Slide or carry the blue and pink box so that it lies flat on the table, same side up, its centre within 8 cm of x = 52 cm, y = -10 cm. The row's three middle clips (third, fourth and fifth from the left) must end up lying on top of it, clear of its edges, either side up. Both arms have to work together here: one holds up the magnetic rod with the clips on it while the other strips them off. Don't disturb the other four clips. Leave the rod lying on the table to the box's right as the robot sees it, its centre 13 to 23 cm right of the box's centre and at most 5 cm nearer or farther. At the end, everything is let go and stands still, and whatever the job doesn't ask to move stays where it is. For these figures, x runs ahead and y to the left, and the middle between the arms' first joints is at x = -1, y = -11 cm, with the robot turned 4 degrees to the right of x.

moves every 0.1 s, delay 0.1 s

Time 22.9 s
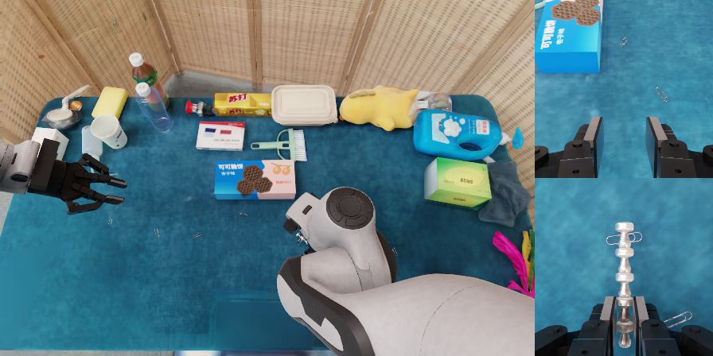C568 R528697283499600500567501574012e549548211 L417668309577564499499499400028e410552226

R502501496
R502500498
hold
R501498501
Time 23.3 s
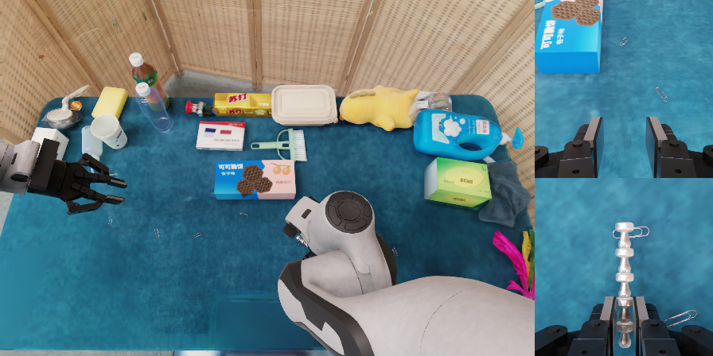C568 R529697282500600500565501576012e549548211 L417668309577564499499499400028e410552226

R501498501
R501498501
hold
hold
hold
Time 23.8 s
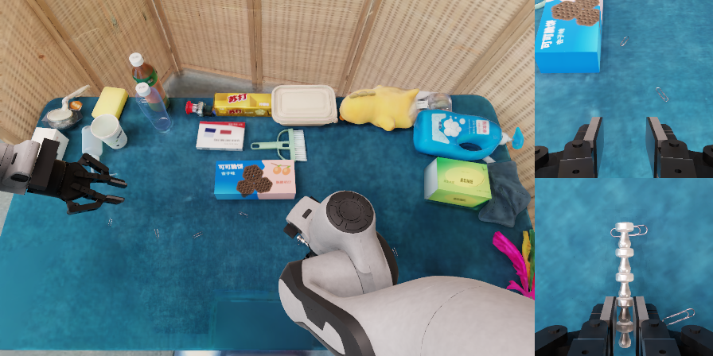C568 R529697282500600500565500576012e549548211 L417668309577564499499499400028e410552226

hold
hold
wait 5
R501503500
R501506500
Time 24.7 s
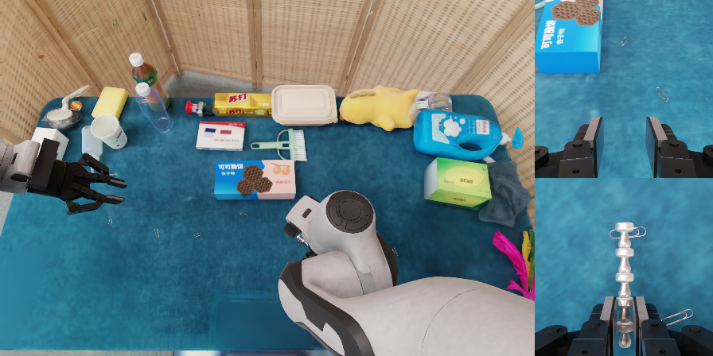C568 R529697282500600500565500576012e549547210 L417668309577564499499499400028e410552226

R502509501
R502511501
R501511501
R499511500
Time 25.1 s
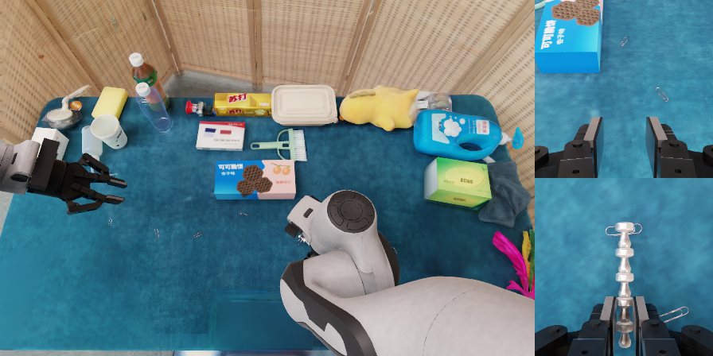C568 R530697283500600500564499577012e549547211 L417668309577564499499499400028e410552226

R498511500
R497511500
R497511500
R497511500
R497510500
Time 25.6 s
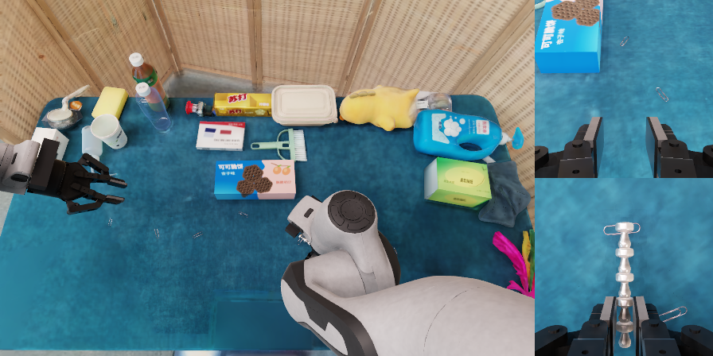C568 R530697283500600501564499577012e549548211 L417668309577564499499499400028e410552226

R498508500
R499504501
R499500503
R499497503
